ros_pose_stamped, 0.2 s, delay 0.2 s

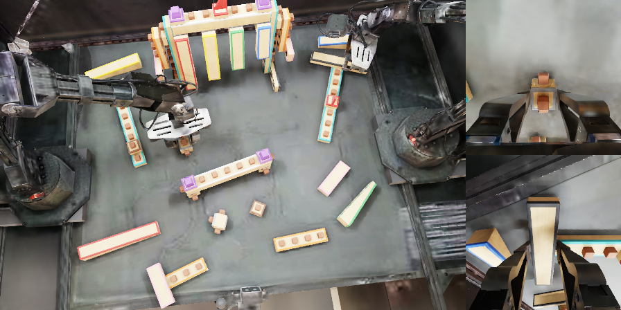R 264 -340 30, 9 23 -97, -94 35 0, 31. L 75 125 24, -2 1 -100, 17 -99 -1, 31. Camera -273 25 910, 32 -2 -95, -11 -99 -1
right_pose: {position: {x: 0.2644, y: -0.3399, z: 0.0303}, orientation: {x: -0.565, y: 0.815, z: 0.071, w: 0.104}}
right_gripper: {position: 0.0310}
left_pose: {position: {x: 0.0748, y: 0.1255, z: 0.0236}, orientation: {x: -0.997, y: -0.083, z: 0.008, w: 0.004}}
left_gripper: {position: 0.0307}

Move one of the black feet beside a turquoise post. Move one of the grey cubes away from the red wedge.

right_pose: {position: {x: 0.2647, y: -0.3410, z: 0.0306}, orientation: {x: -0.564, y: 0.816, z: 0.071, w: 0.102}}
right_gripper: {position: 0.0493}
left_gripper: {position: 0.0633}
